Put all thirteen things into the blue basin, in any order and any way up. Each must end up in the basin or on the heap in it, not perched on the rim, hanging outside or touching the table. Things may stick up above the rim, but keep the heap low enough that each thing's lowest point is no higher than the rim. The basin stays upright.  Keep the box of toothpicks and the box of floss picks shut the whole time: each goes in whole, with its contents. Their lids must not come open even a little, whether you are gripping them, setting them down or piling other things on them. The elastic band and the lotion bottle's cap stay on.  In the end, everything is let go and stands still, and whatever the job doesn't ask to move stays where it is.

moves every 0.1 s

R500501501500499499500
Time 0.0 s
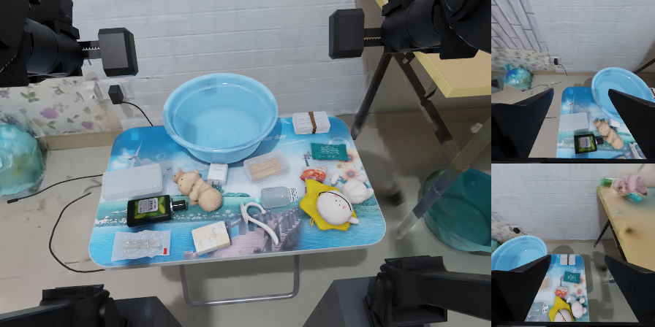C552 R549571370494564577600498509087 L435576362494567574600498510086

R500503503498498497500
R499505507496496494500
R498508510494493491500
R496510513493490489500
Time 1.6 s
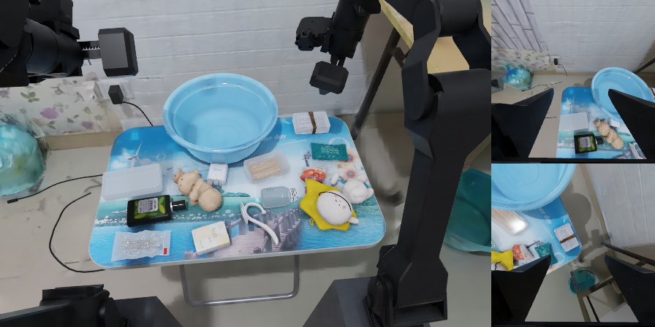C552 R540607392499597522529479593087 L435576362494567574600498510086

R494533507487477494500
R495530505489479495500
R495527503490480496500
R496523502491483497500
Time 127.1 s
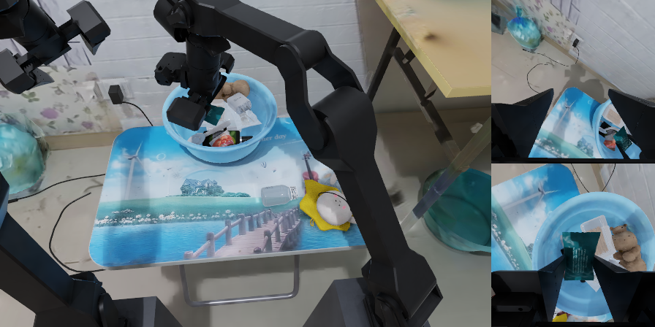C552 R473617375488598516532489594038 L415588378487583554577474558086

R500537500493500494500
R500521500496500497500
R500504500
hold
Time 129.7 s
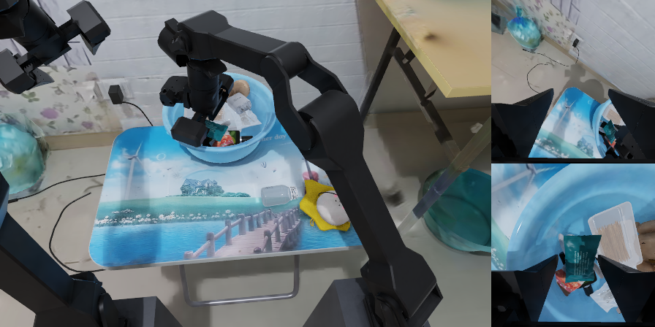C552 R473629375491599511532492594061 L415588378487583554577474558086

hold
R500484500503500503500
R500469500506500505500
R512461489501495503506
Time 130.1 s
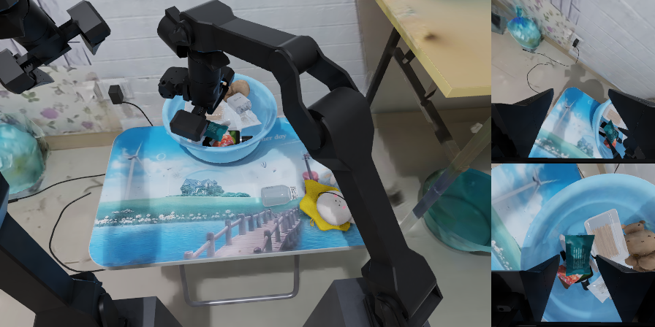C552 R474621375487598515531489594060 L415588378487583554577474558086

R525462478495489500506
R519478483495492499500
R507493494
hold
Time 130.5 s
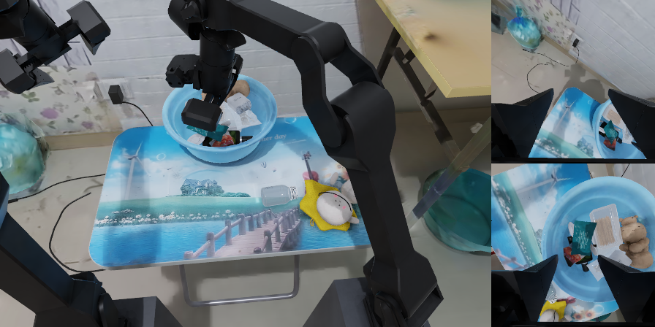C552 R479613370487599509523494597064 L415588378487583554577474558086

hold
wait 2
R502501499
R509500498500498500500
R516500495499496501500
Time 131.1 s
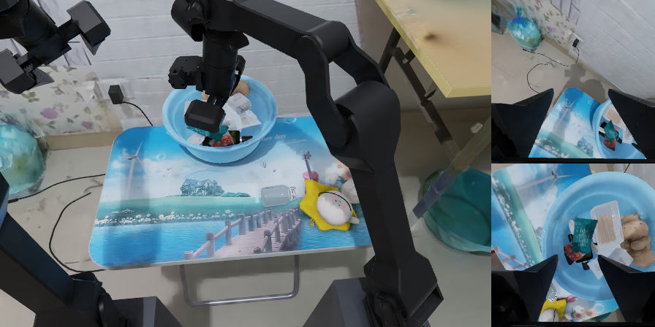C552 R482613369487599509522494597064 L415588378487583554577474558086

R523500491498494501500
R528501488498492502500
R533503483498491502500
R536506478498490502500
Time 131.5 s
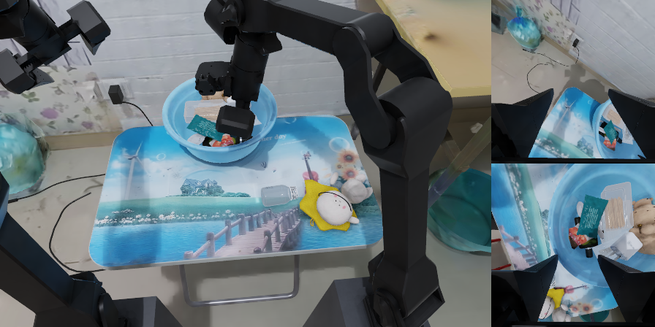C552 R493614363483598504511498599064 L415588378487583554577474558086

R537507474499490503500
R536509471499490504500
R535512468499490504500
R533514467499490504500
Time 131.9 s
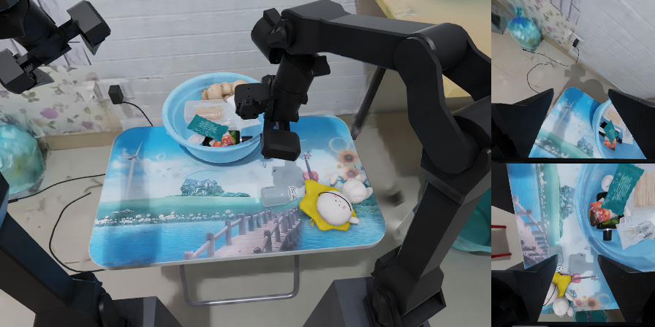C552 R508618352477597499498500600064 L415588378487583554577474558086

R528515467500491504500
R523514470500492504500
R518513474500494503500
R513510480500496503500
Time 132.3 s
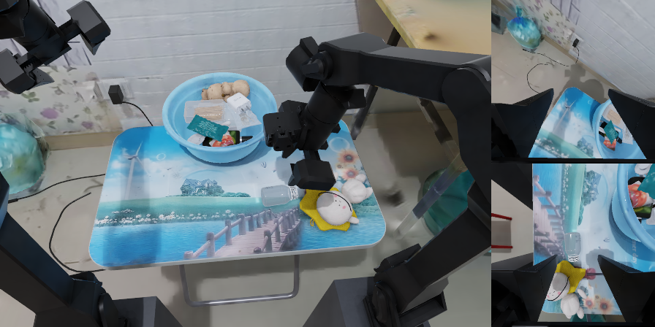C552 R517622342473596497488500599064 L415588378487583554577474558086

R508506488500497502500
R502502495
R500500499
hold
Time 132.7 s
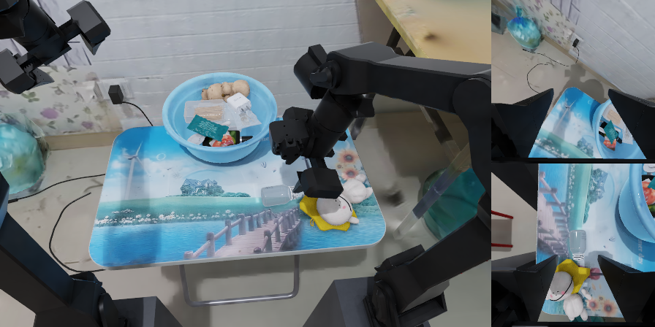C552 R519624339471596496486500599064 L415588378487583554577474558086

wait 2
R498506501
R493519503500500503500
R487535503499499506500
R485542501499499508500
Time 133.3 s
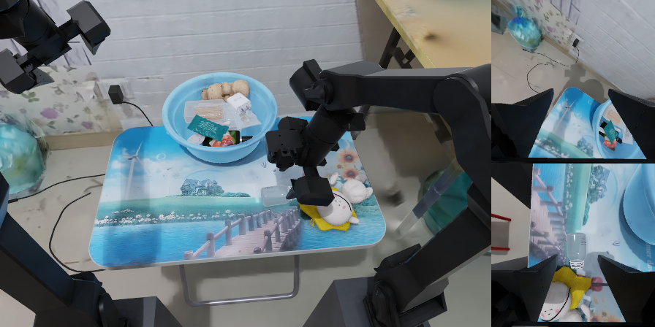C552 R515633339466594496485499599064 L415588378487583554577474558086

R487539497499499507500
R492527496499499505500
R497511498
R500502499
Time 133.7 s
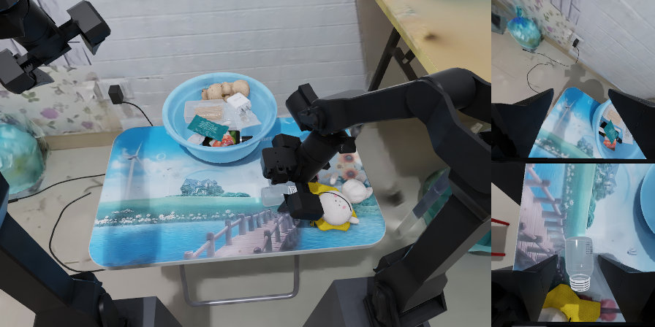C552 R513641338460592494485499599064 L415588378487583554577474558086

R500500500
hold
hold
R500499500501500500466
R500499500500500500466
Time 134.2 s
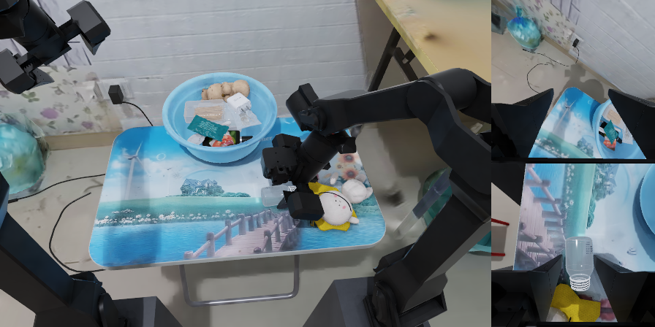C552 R513641338460592495485499599049 L415588378487583554577474558086

R500499500500500500481
R500500500500500500495
R500500499500500500495
R500500500500500500495
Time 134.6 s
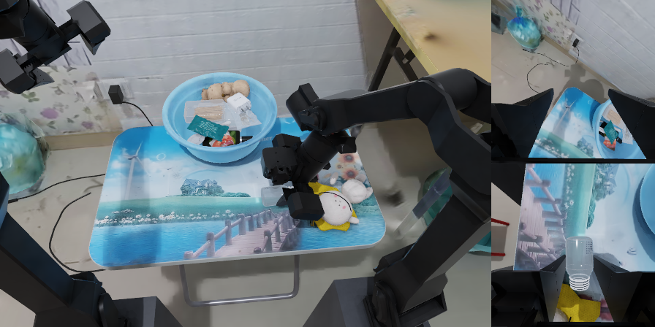C552 R513641338460592495485499599036 L415588378487583554577474558086

R510479500500500500504
R520457502
R510447509500507500500
R493448516500514500500
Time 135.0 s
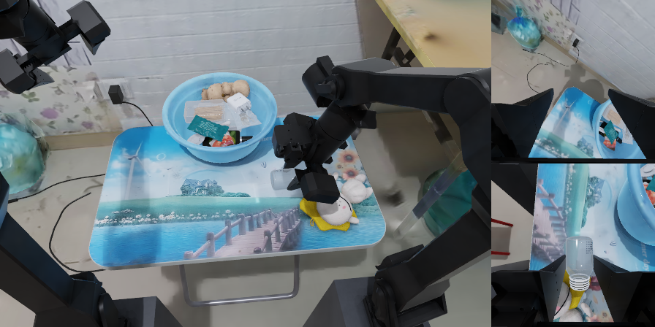C552 R516626341460592497490499600036 L415588378487583554577474558086

R480453524500516500500
R477458529500514500500
R475463532500512501500
R473466534501511501500
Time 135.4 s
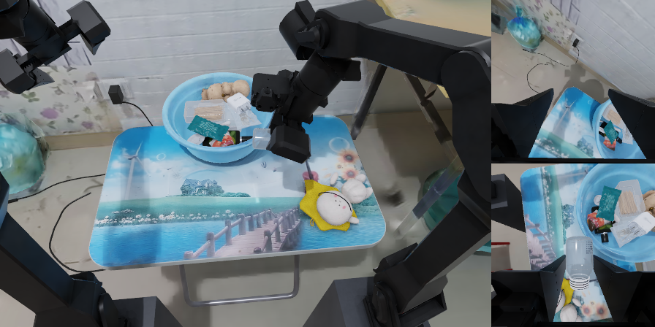C552 R507609352460592505509499600036 L415588378487583554577474558086

R484481521500507500500
R495494507
hold
hold
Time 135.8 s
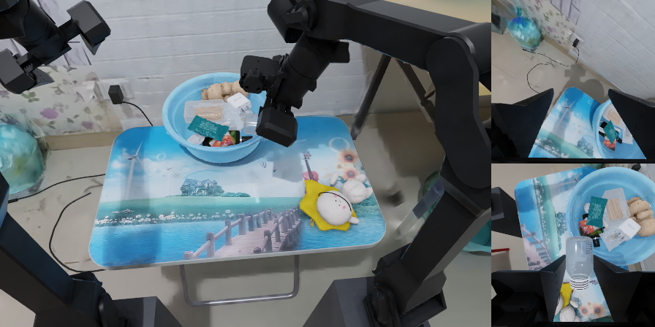C552 R504606356461592506514500599036 L415588378487583554577474558086

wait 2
R499500500
R499501502500502500500
R499502503499506499500
R499503504498509497500
R498504505497512497500
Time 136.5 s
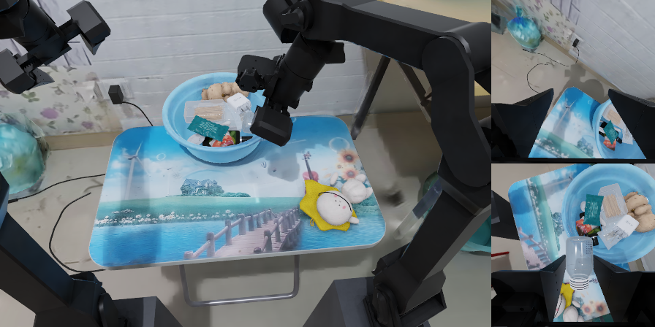C552 R503607357464593508522500597036 L415588378487583554577474558086

R497504507497514497500
R496504509497517497500
R495504510498519496500
R495505510498520496500
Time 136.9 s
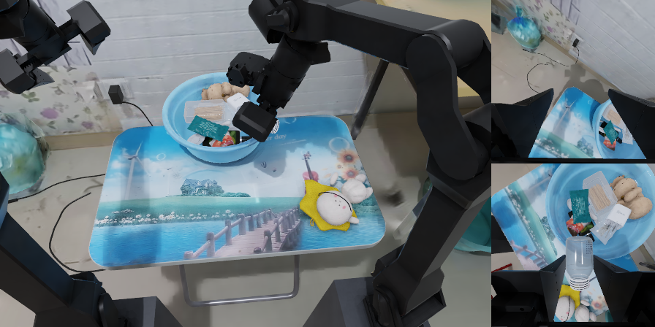C552 R502609360472595513545501589036 L415588378487583554577474558086

R494505510498521497500
R494504511499523497500
R493503512500524498500
R492504511500525498500
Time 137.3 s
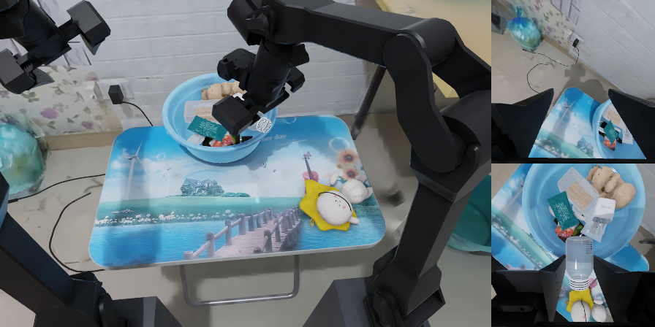C552 R499611365481596520571499571036 L415588378487583554577474558086

R492504511501525499500
R492502511502525500500
R492502511503524501500
R492502510503523501500
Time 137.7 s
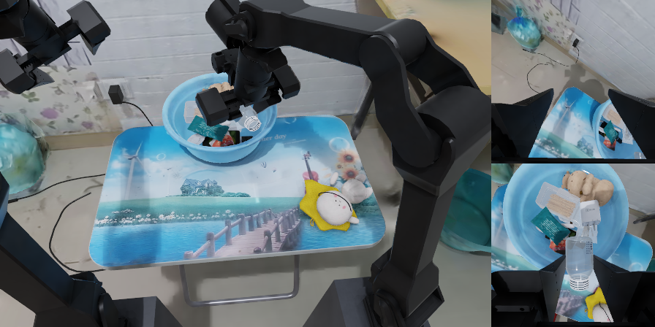C552 R496612368489596527588497547036 L415588378487583554577474558086

R492502509504522501500
R492500509504520502500
R492501507504518502500
R493500506504516502500
